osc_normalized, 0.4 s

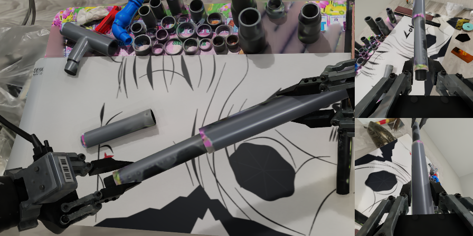R 486 -179 151, 38 80 -46, 71 6 70, 34. L 465 37 150, 14 -74 -66, -99 -10 -9, 25. Camera 276 -103 705, 40 10 -91, -25 -94 -22

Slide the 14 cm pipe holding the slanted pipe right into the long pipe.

[0.000, 0.000, 0.000, 0.000, 0.000, 0.000, 1.00, 0.029, -0.300, -0.002, 0.000, 0.000, 0.000, 1.00]
